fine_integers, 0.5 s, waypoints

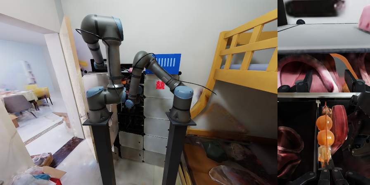R 526 131 174, 90 43 7, -6 -3 100, 3. L 595 204 234, 96 -20 -21, -21 -98 0, 64. Camera -562 6 387, 95 0 -30, 0 -100 0
52564,13147,17362,9244,14717,15739,257,59516,20414,23369,23349,-2469,18889,6436

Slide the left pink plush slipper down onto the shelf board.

52562,13141,17357,9245,14729,15726,0,63544,19643,23019,22970,-2493,19324,6450
